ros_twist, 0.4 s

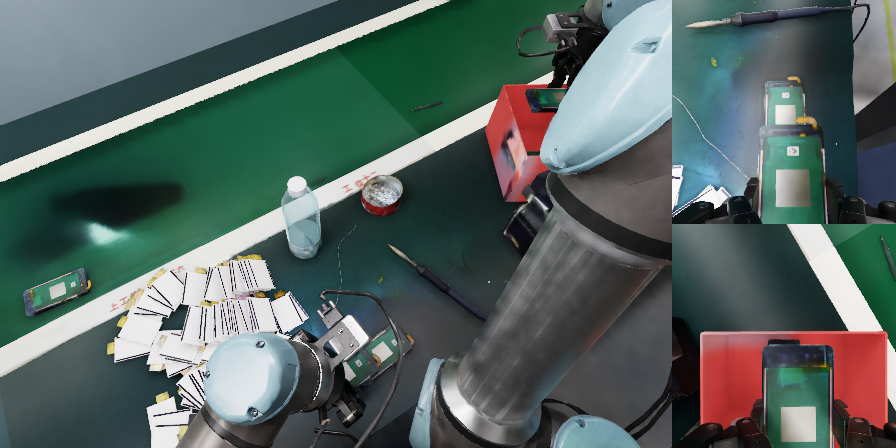R 458 -689 184, 1 0 -100, 86 -51 0, 56. L 261 -75 90, 2 -33 -95, -100 -8 0, 56. Camera 144 1 768, 44 -27 -86, -53 -85 -1

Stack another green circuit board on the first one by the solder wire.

right_twist: {linear: {x: -0.003, y: 0.004, z: -0.159}, angular: {x: 0.06, y: 0.11, z: 0.00}}
right_gripper: {position: 0.016}
left_twist: {linear: {x: 0.016, y: -0.134, z: -0.035}, angular: {x: 0.00, y: 0.00, z: 0.00}}
left_gripper: {position: 0.016}
